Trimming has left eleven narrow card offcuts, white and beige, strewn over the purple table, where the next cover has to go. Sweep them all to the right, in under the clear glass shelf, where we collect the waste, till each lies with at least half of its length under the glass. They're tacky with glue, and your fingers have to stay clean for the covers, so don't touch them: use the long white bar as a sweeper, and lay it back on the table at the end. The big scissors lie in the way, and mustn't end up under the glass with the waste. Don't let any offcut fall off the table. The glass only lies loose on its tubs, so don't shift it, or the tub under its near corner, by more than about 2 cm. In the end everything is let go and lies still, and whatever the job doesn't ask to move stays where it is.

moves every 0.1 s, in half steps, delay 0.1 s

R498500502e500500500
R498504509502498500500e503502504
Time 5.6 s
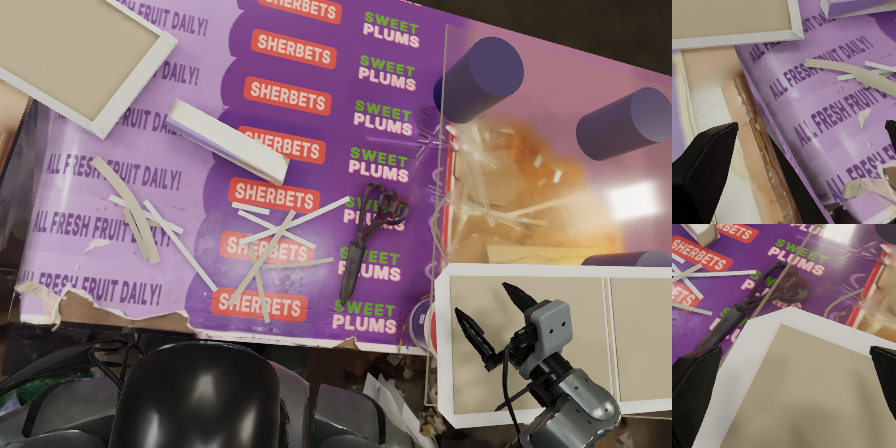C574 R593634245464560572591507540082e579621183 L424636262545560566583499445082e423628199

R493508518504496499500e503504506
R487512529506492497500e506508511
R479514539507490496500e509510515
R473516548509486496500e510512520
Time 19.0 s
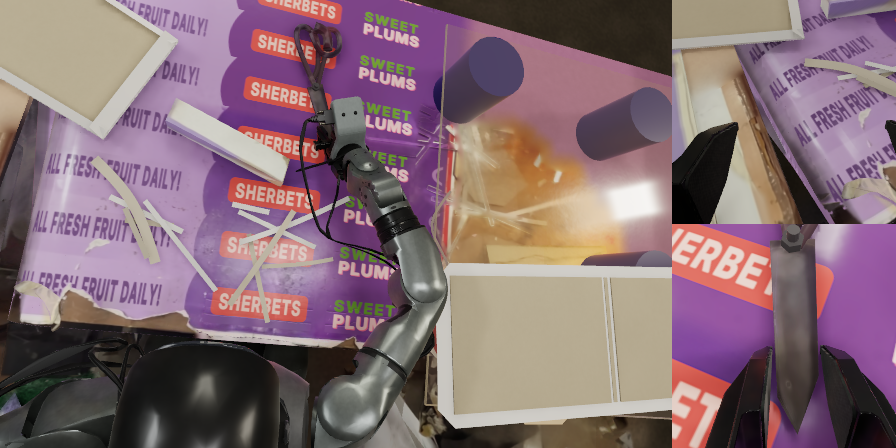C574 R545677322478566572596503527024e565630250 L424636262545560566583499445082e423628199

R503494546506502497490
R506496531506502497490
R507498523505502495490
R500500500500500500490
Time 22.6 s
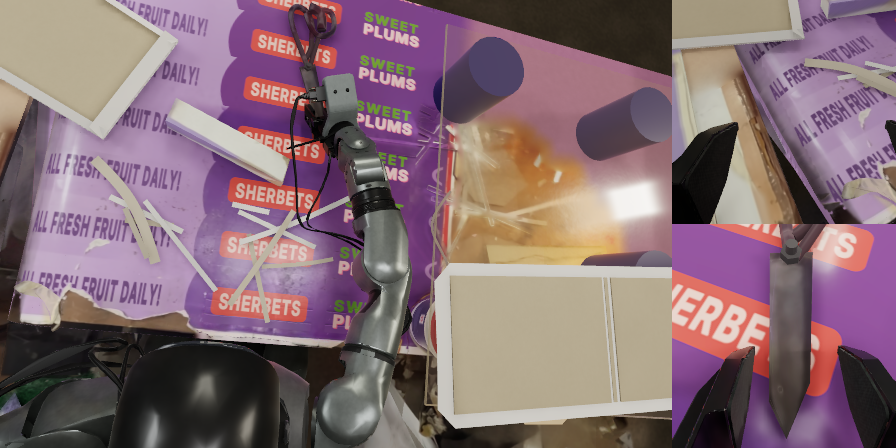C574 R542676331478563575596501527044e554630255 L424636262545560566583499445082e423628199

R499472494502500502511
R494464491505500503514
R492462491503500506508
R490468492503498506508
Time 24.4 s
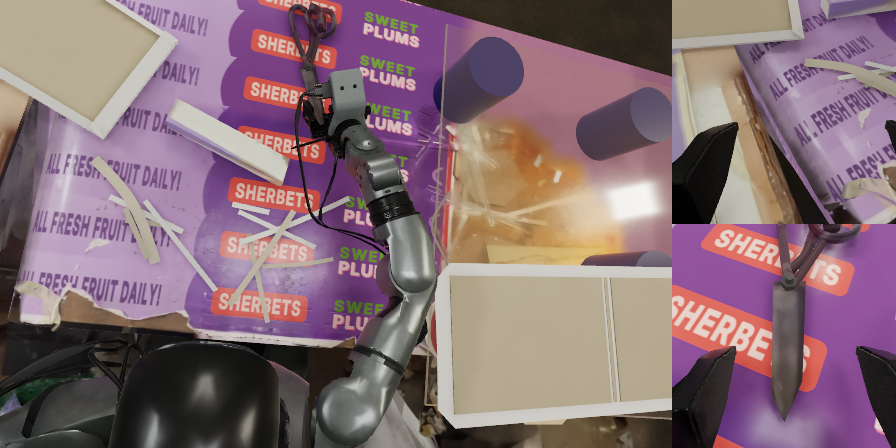C574 R542667329477560577596500528066e560626253 L424636262545560566583499445082e423628199

R395482492507458507500e478486512
R351480478508436509500e467478517
R333480457507422507500e460474516
R337486438505418503500e456470515
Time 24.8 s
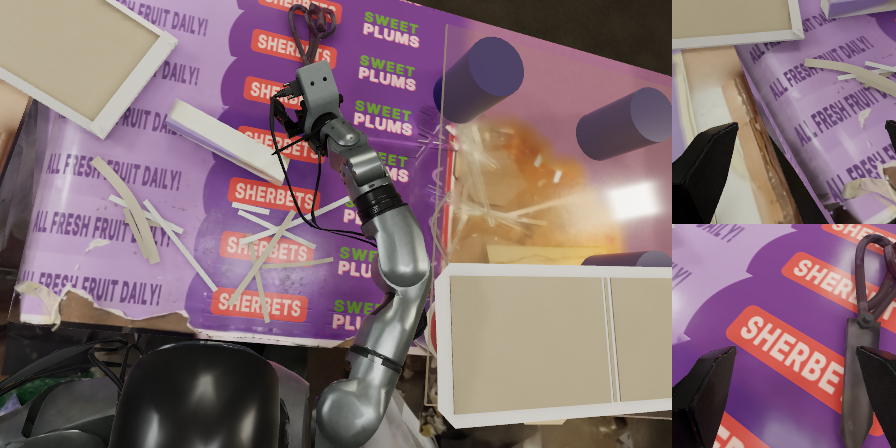C574 R523662328455555570585503553066e556623255 L424636262545560566583499445082e423628199

R359492426504420499500e458470512
R387500422501428496500e461472510
R425506431499444494500e471476506
R458508453497464494500e480486502
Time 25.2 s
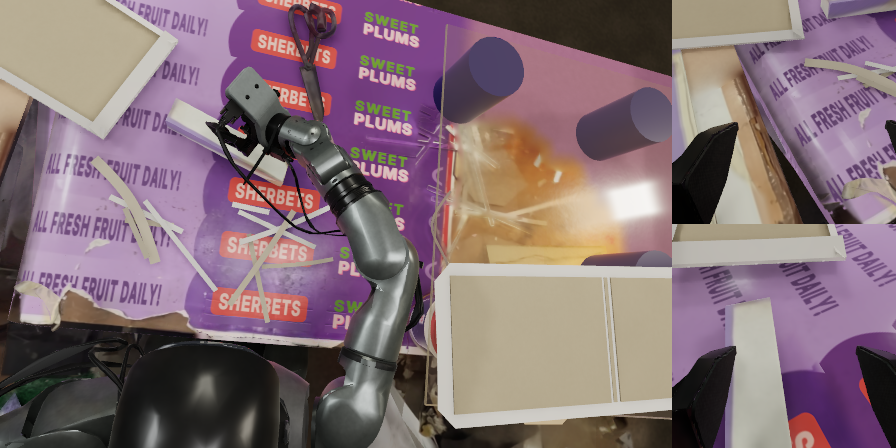C574 R498659316427553543552502586066e549618257 L424636262545560566583499445082e423628199

R485508476498482498500e492494502
R499506494
R505502503
R505498505
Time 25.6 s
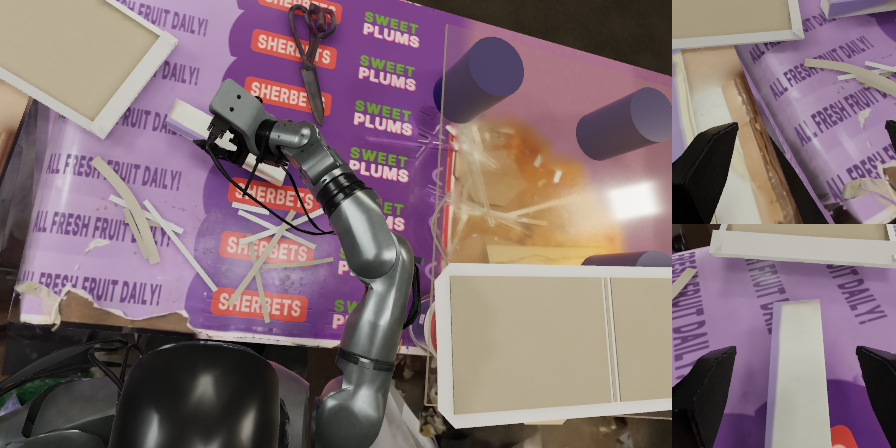C574 R494660311423555532540503591066e547616258 L424636262545560566583499445082e423628199

R505500503
R505500503
R503500504
R503500504
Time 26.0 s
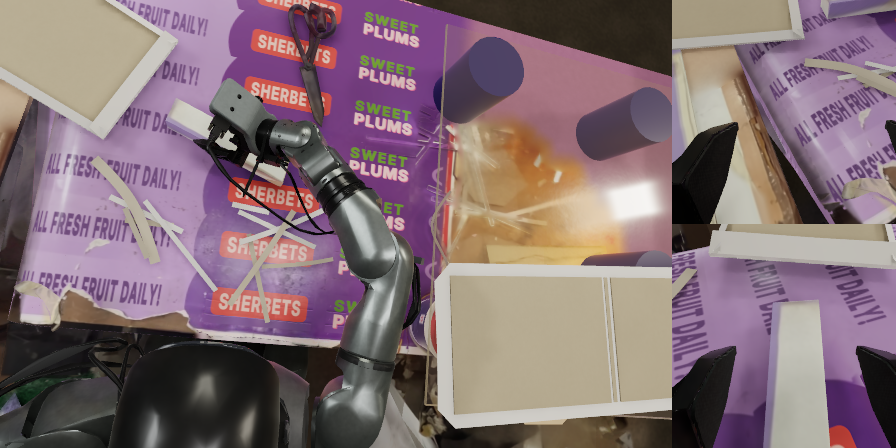C574 R494660311423555532540503591066e547616258 L424636262545560566583499445082e423628199

R503498504
hold
hold
hold
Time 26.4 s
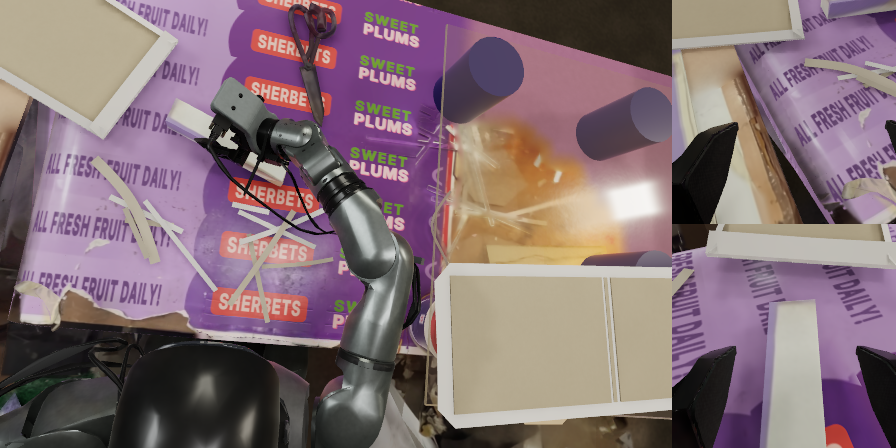C574 R494660312423554533541503591066e547616258 L424636262545560566583499445082e423628199

R498506500
R498510500500500498500
R496524503499502496500
R495538505497502494500
R495548507497502494500
R498550511498502492500e480546502
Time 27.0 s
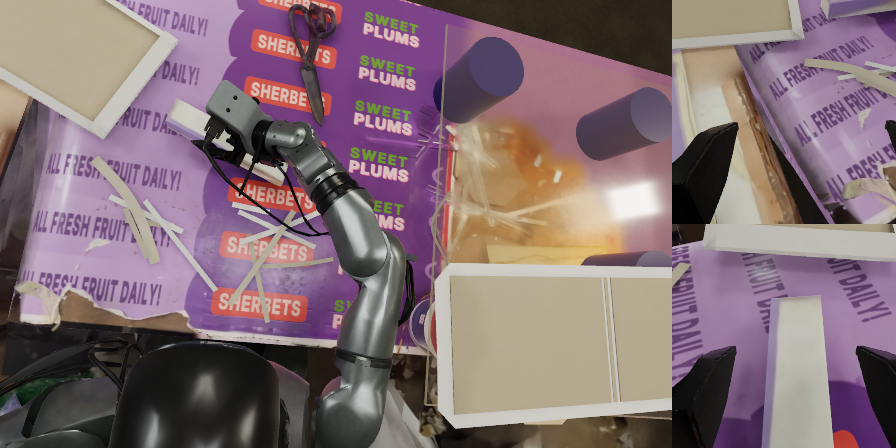C574 R493664312424556533541503591066e545619258 L424636262545560566583499445082e423628199

R500544508498502492500e484542501
R500534508499502494500
R501518506
R502514502
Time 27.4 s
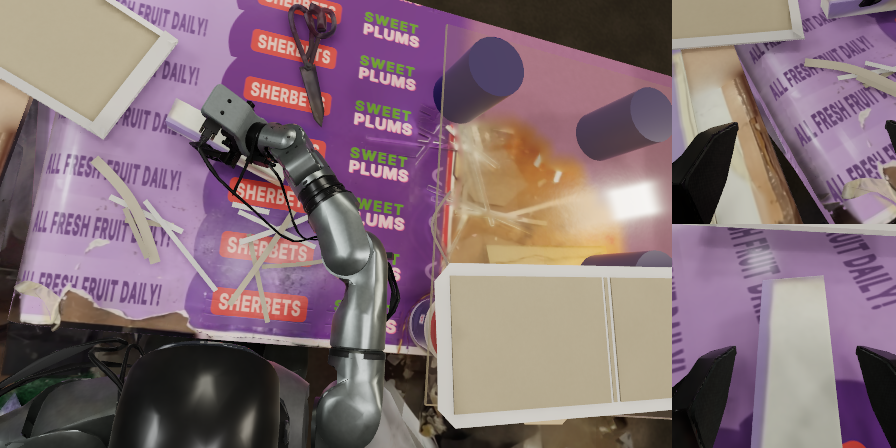C574 R492670313425558533542503591066e541625258 L424636262545560566583499445082e423628199

R504510499
R499510496
R499508496500498498460
R499508496500498498460
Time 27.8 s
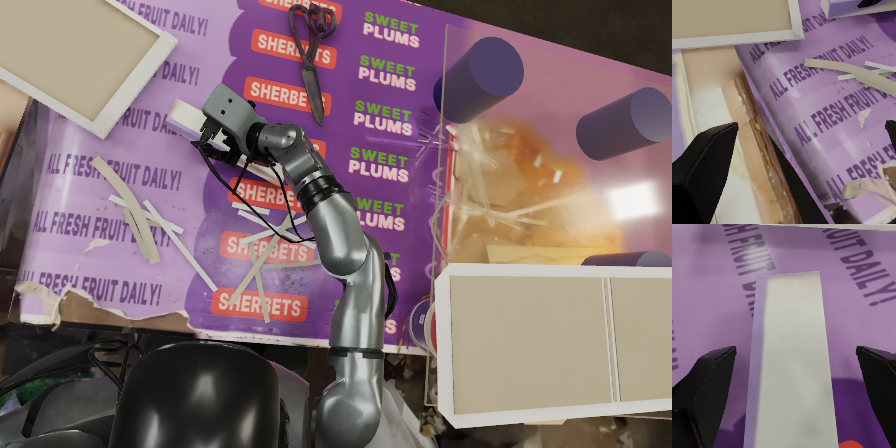C574 R492671314426558534543503590060e541626258 L424636262545560566583499445082e423628199

R499508496500498498460
R502508498500498498460
R502508498500498498460
R502508498500500498460
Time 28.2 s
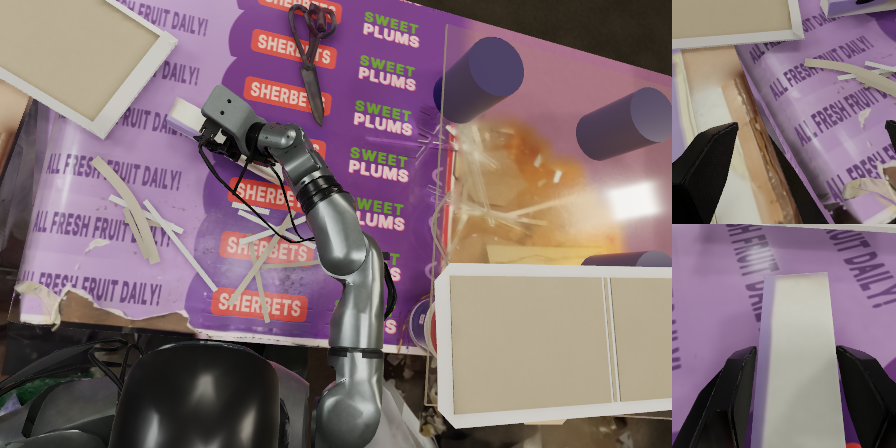C574 R492671313425558533542503591043e541626258 L424636262545560566583499445082e423628199

R501506496
R501506496
R502506498
R502506498
